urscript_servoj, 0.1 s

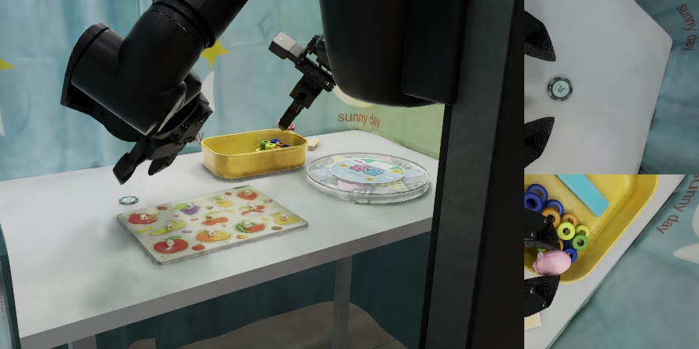R joints -11 -1 30 -112 43 77 28, 511 -111 93, 66 2 -75, 44 -82 37, 29. L joints 14 48 -15 -122 76 24 58, 409 316 62, 65 20 -73, 30 -95 0, 67. Camera -656 650 465, 81 -48 -34, -51 -86 0
servoj([-0.1843, -0.0227, 0.5300, -1.9567, 0.7456, 1.3417, 0.4873]) # right
rq_move(176) # right
servoj([0.2417, 0.8373, -0.2610, -2.1251, 1.3227, 0.4103, 1.0141]) # left
rq_move(71) # left

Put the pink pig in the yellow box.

servoj([-0.2479, -0.0085, 0.5937, -1.9047, 0.6786, 1.3666, 0.4473]) # right
rq_move(214) # right
rq_move(69) # left
